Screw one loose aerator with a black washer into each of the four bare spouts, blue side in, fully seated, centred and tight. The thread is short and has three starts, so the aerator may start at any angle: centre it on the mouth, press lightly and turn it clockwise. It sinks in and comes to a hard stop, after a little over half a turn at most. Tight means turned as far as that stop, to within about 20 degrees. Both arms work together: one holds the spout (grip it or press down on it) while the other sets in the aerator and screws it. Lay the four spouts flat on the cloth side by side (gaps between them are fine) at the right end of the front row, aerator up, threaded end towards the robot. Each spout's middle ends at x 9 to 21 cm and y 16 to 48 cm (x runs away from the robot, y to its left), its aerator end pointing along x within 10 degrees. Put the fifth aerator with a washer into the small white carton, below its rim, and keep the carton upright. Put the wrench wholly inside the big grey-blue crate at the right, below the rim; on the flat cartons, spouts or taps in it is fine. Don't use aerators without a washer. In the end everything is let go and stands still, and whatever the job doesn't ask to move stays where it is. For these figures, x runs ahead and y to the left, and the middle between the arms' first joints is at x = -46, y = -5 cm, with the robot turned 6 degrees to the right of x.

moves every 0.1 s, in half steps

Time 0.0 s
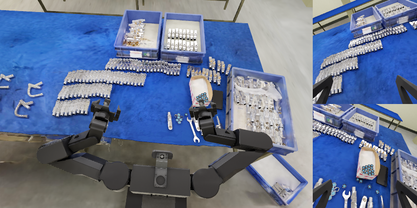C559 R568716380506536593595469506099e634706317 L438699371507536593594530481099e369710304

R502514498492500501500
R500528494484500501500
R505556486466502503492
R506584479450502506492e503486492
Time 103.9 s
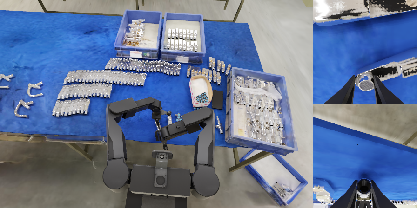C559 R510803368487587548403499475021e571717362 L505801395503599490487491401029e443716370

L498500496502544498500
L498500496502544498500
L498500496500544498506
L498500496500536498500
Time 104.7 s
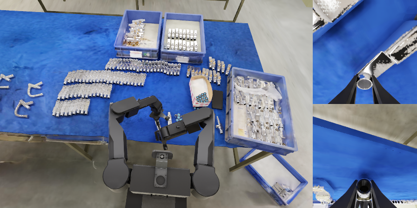C559 R510803368487587548403499475021e571717362 L504801394502600491445494417023e446717371

L502502494498502500506
L502502494
L502502496
L502502496
L502502496
L502502496
L502502496
L502502496
L502502496
L502502496
L502502496500500500490
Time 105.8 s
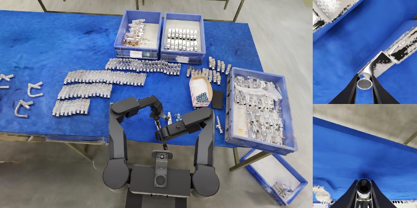C559 R510803368487587548403499475021e571717362 L504801394502600491445494417022e447717371

L502502496
hold
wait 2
L500500500500508498490
L498500502500514498490
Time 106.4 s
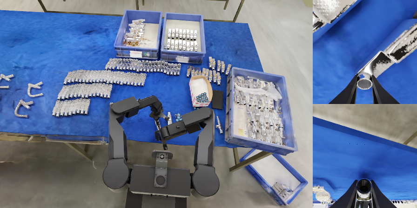C559 R510803368487587548403499475021e571717362 L504801394502600491442494419022e447717371

L500500500500518498490
L502500498500522498490
L502500498500520498490
L502500498498516498490
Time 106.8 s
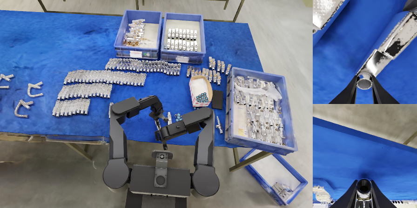C559 R510803368487587548403499475021e571717362 L504801394502600491431495428022e447719371

L502500498500508498490
Le504492500
Le504490500
hold
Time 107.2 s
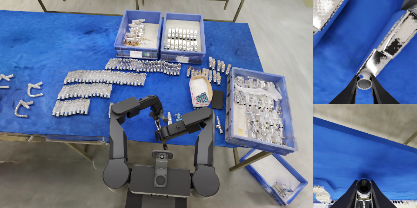C559 R510803368487587548403499475021e571717362 L504801394503599490430495429022e447719371

hold
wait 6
L498500500500508500490
L498500500500514500490
L502500498502516500490
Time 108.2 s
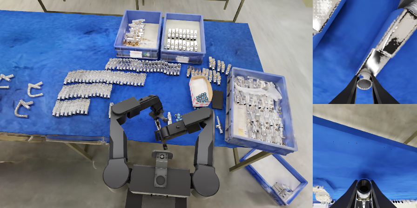C559 R510803368487587548403499476021e571717362 L504801395503599490426496433022e447720371

L500500498502516500490e508486501
L500500498502516500490e510476501
L496500496502518504490
L498500496502512502490
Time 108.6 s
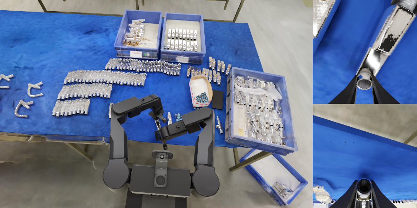C559 R510803368487587548403499476021e571717362 L504801395504599490420497440022e448718371

hold
L498500496e504488500
L498500496e502488500
L494500498
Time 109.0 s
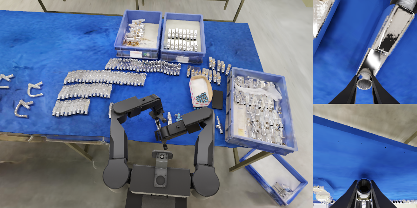C559 R510803368487587548403499476021e571717362 L504801395504599490420497441022e449717371

L496500498
L496500496
L496500496
L496500496
L496500496
L496500496
L496500496
L496500498
R500500500500498500490 L502498502
L508498505
L510498505
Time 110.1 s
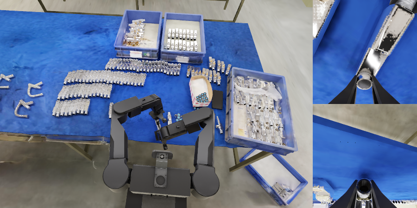C559 R510803368487587548403499476021e571717362 L504801395503599489419496441022e449717371

R502500504 L508498505e522480500
R502500504502500500524 L508498503e518480501
R500500502500500500524 L506498504
R500500500500500500518 L504498502
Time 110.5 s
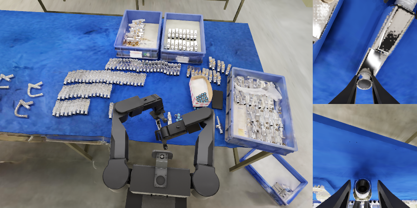C559 R510803369487587548403499476042e571717362 L505801395502599490419496441022e452715371

hold
hold
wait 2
R501492492 L494498500
R503482484 L490500497
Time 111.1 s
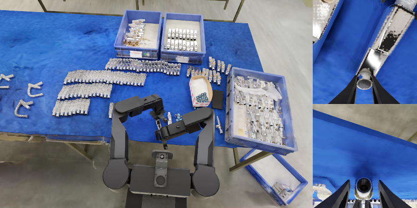C559 R511802368488586549403501476044e572716362 L505801395502600490419496442022e452715371

R519458458 L490500497
R532436447 L492500497e506474500
R573440480494496502500e572414474 L494492496e510464497
R602454520492492501500e591382459 L486484499502502506490
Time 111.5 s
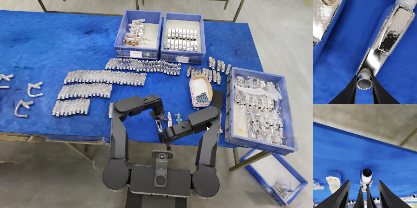C559 R518793363485588544404497473044e581708359 L506801395504599490419497441022e452712371

R643462557493490485500 L490472501
R639484553481490483500 L492458505
R634496549474488480500e566424443 L471432516504504502490
R634492568478492482500e580464443 L451404534506504500490e471410484
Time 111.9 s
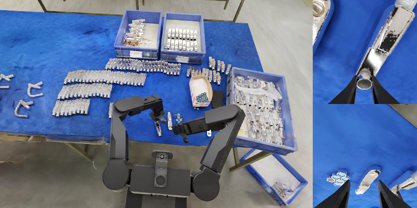C559 R542789371489595528409502458044e596688347 L504798391502599484418493444022e451709370

R641494579481500485500 L413410563510504497490e444412480
R637496577481496485500 L372432582514506503490
R635494581481496485500e565522461 L363466563504500500490
R633494584481498487500 L364478557504504502490
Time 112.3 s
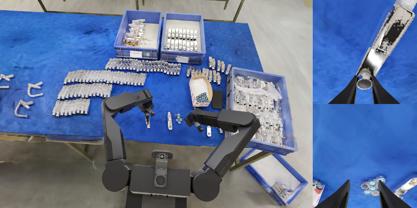C559 R567788383497599510414503449044e610689339 L482791403501599487415494448022e441700368

R633496588483496487500 L372470556504506500490
R635502583483494483500e510534505 L369456569508504499490
R639508579481496483500e503548518 L363460571510502501490e438480479
R635510577481496487500 L357468574510500503490e438498481
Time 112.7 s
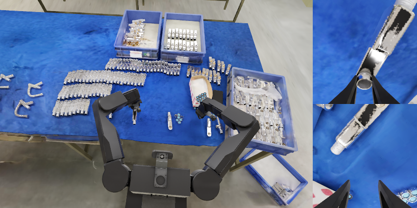C559 R591788395506600493421500438044e611695340 L459789412500599487410494457022e433697365

R639504583483496483500 L363476567506498496490
R635502585482494481500 L359482568506500500490
R603518564489498487500e454586550 L355486566506498502490
R584532541493504491500e467592535 L349484570508498503490
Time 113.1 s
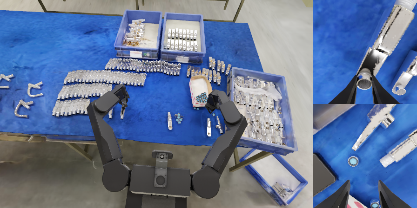C559 R611790407516597482427499432044e604706348 L437790422502599486407496463022e427701364

R548534520500508496500 L384496555508494503490e472544498
R523520508502506498500 L417508541508490503490e474548498
R500506504 L470510521506492494490
R494500504e510514495 L479496516508494499490
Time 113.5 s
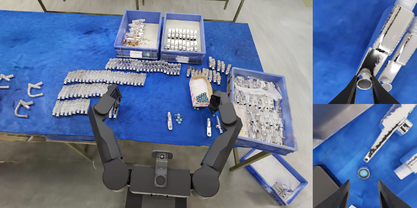C559 R617794407518596480425500433044e603713350 L424797426499599486408494461023e424711365

R496500504e511512493 L487476517508496499490
R490504503502502506500 L491466519508498497490e485490493
R504512494 L489466517508498499490e485490493
R504510494 L493472517508496497490
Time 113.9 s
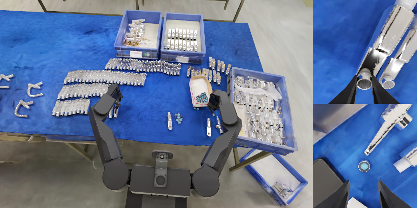C559 R615792409517597482426501433044e604714349 L425796427499599487408494462023e424711365

R504508494 L485474511506496498490
R504508494 L485474511506496498490
R504508494 L485474511506496500490
R504508494 L485474511506496500490
R504508494 L485474511506496500490
R504506494 L485474511506496500490
R504506496 L485474511506496498490
R504506496 L485474511506496498490
R504508496 L485474511506496500490
R502508496 L485474511506496500490
R505530492 L483484513506494500490
R511552487 L483494515506492498490
R515560483 L483500515504490498490
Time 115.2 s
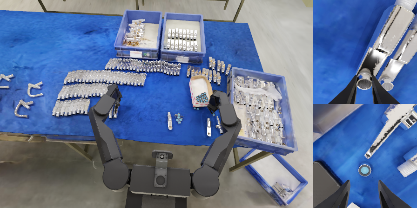C559 R616798408516597482425500434044e604716350 L423798427500599487409494459023e424713365

R513552483 L483498517504492500490
R509532493 L492488521506494500490e490512497
R504522496 L498480520508496499490e486508495
R502520498e500522498 L501480516507494491490
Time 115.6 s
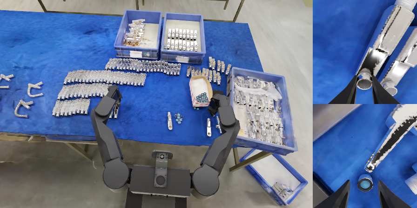C559 R618803407517597482425501434044e604720350 L424801428500599488409494458023e424717365

R502520496e502522498 L491476513506496498490
R494518496 L489474515506496500490
R500510498 L489474515506498500490
R500510496 L487474515506498500490
R500510496 L487474513506496500490
R500510496 L485474513506496500490
R500510496 L487474513506496500490
R500510496 L489474513506496500490
